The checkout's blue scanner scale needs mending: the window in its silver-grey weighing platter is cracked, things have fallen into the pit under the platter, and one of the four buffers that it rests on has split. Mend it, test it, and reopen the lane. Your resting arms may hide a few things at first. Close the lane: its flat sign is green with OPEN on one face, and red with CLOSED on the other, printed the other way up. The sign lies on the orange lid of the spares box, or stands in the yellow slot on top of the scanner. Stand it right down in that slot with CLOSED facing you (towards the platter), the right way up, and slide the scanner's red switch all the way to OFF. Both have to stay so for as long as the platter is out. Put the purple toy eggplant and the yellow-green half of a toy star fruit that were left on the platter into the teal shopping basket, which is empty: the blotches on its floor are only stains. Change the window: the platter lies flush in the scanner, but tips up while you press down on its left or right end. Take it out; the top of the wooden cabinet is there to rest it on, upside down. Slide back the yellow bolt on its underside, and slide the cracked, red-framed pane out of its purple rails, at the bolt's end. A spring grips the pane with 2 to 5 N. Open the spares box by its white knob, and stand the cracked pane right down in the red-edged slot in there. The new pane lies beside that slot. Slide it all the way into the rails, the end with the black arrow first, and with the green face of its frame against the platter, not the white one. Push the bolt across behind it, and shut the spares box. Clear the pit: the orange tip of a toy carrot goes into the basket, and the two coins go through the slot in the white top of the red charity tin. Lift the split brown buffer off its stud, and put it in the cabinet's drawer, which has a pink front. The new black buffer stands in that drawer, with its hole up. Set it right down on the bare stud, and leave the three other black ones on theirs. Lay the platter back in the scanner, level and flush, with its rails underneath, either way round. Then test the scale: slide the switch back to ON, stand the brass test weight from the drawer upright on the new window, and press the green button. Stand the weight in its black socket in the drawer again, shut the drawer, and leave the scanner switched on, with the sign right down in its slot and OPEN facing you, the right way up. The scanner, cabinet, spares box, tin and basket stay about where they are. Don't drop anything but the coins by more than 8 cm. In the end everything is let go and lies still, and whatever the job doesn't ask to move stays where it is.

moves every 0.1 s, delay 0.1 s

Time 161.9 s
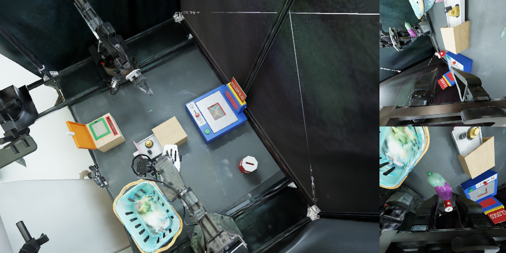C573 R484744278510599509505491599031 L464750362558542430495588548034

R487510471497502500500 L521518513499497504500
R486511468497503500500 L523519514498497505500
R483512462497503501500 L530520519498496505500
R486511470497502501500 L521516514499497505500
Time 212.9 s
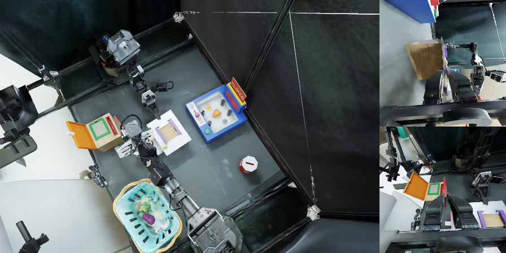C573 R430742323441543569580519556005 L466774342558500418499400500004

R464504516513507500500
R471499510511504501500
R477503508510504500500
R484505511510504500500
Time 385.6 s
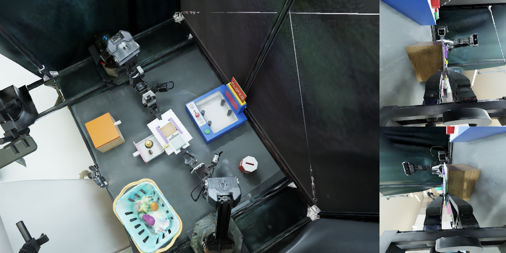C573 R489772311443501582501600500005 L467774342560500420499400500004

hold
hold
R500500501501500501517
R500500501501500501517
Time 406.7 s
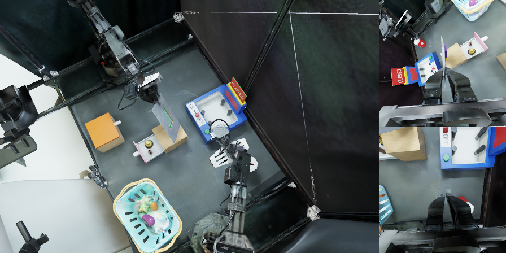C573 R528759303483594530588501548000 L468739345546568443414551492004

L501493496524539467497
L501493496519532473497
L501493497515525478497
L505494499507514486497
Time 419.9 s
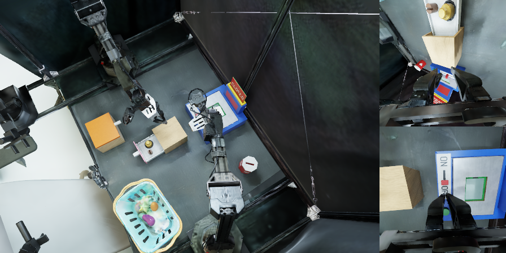C573 R510779342483594529588501548000 L471767338544583465465552578035

L479505475511497513500
R500498500 L475506471513497516500
L473507471512497517500
L483505480508498511500
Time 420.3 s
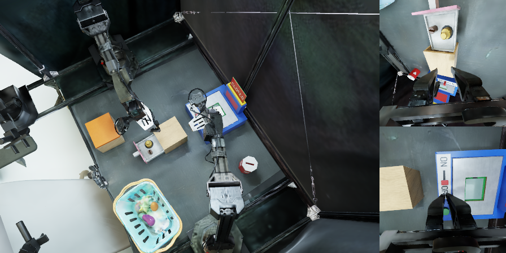C573 R510778342483594530588501548000 L462769330528594480453532582035

L487505483507499511500
L487505484508500511500
L488505484507499511500
L489506486506499510500
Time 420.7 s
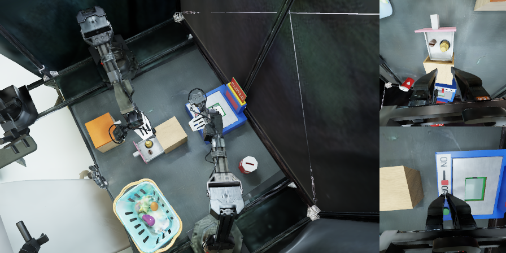C573 R510778342483594530588501548000 L457770326517598488448519583035

L491506488506500508500
L493505490505501507500
L494506491504501506500
L495504491504501505500
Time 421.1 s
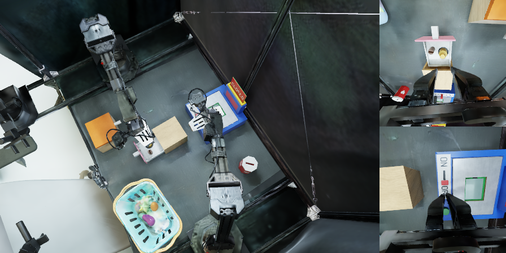C573 R510778342483594530588501548000 L454772323505600495446507584035

L497504492504500505500
L497505493504500506500
L498503494502501504500
L501501496
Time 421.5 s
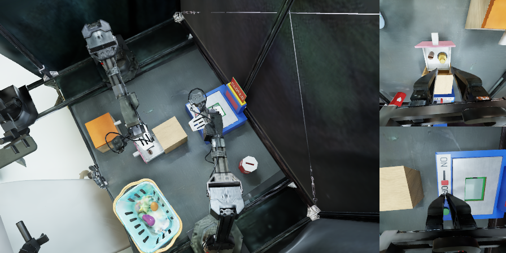C573 R510778342483594530588501548000 L451774321499600499445500584035

L503500497
L502500497
L503500498
L503500499
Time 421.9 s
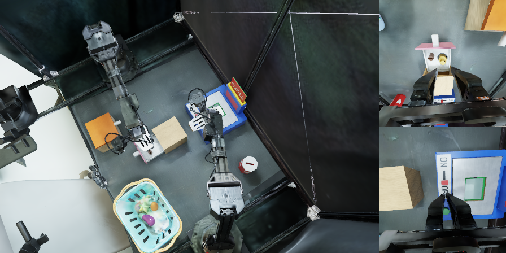C573 R510778342483594530588501548000 L451774320498600499446500584035

L502499499
L502499500
hold
hold
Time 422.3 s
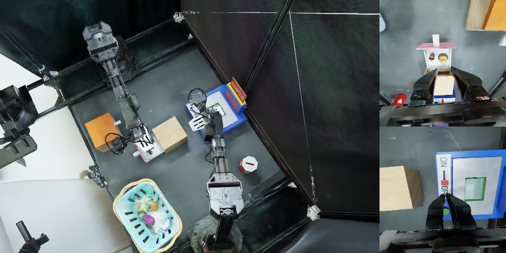C573 R510778342483594530588501548000 L452774320499600499446500584035

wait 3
R500501501
R498501503
R495501507
R492502511
R492503514
R492505514
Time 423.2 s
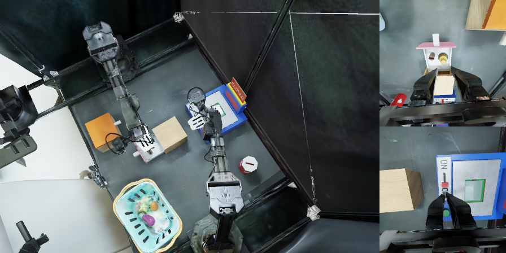C573 R508778344483594530588500548000 L452774320499600499446500584035

R494504513
R493503513
R494504512
R494503512
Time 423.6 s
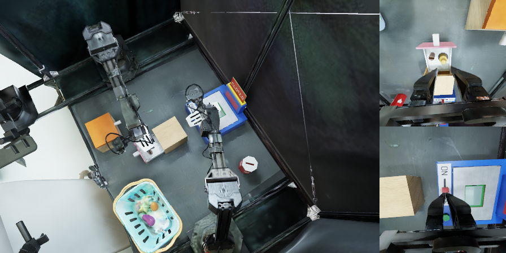C573 R506778347483594530588500548000 L452774320499600499446500584035

R494503510
R494502510
R494503510
R494503509
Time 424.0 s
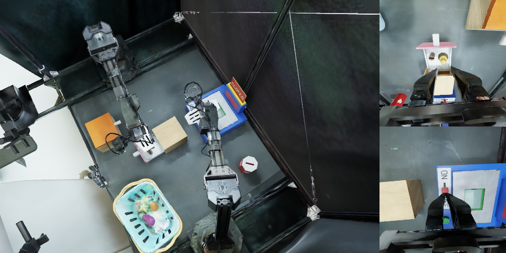C573 R505778350483594530588500548000 L452774320499600499446500584035

R495503508
R496502508
R496502506
R496502505
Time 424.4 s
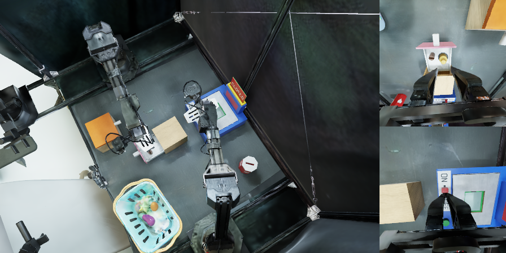C573 R505778351483594529588500548000 L452774320499600499446500584035

R497503504
R497502504
R497502504
R497502504
R498501503
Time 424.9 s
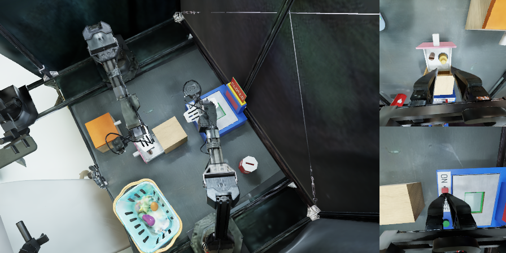C573 R504778352483594529588500548000 L452774320499600499446500584035

R498502501
R498501501
R499499502
R498499502
R498499501
R498499501
R498499501
R498499501 L500503500
L500505500
L500510501
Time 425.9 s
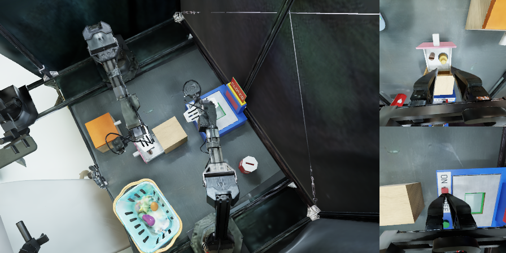C573 R504779352484594529588501548000 L452774320499600499446501584035

L500516501
R498499501 L500519502
R498499501 L500518502
R498499501 L500513503
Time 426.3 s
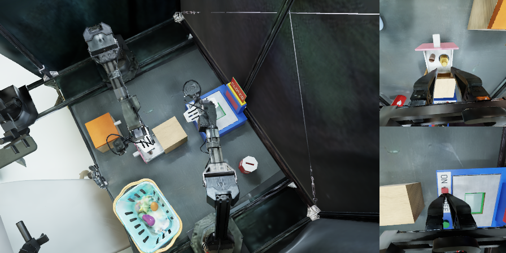C573 R504779352484594529588501548000 L452778320499600498446501584035

L500511502
L500512503
L500511503
R498499501 L500511502
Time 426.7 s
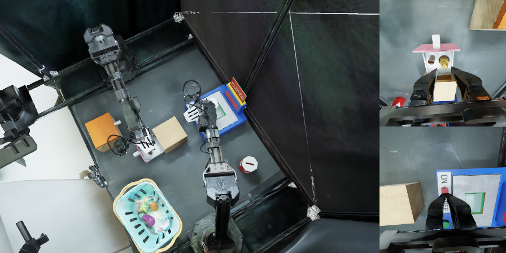C573 R504779352484594529588501548000 L452780320499600498446501584035

R498499501 L500512503
L500510502
L500509503
L500508503
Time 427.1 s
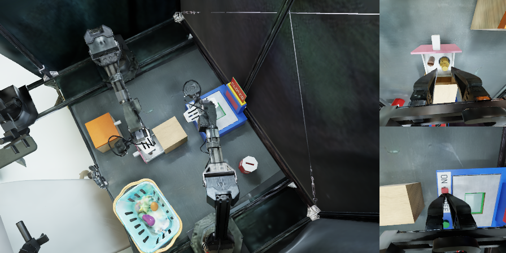C573 R504779352484594529588501548000 L452783320499600498446501584035

L500507503
R498499501 L500505503
R498499501 L500504502
R498499501 L500504503
L500503502501500501494
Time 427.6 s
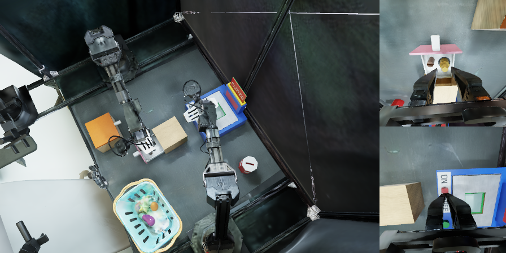C573 R504779352484594529588501548000 L452784320499600498446501584035

R498499501 L501502501501500500494
L500501501501500500488
L500500500500500500488
R498499501 L500499500500499500488
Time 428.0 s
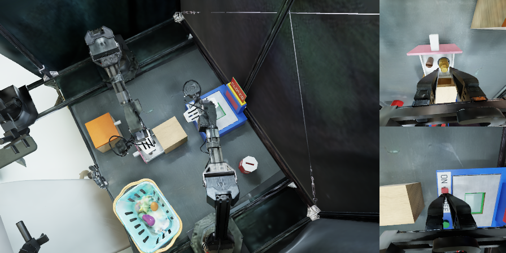C573 R504779352484594529588501548000 L452785320499600499446500584021

L500500500500499500488
L500500500500499500490
R498499501 L500500499500500500494
L500499499500500500494
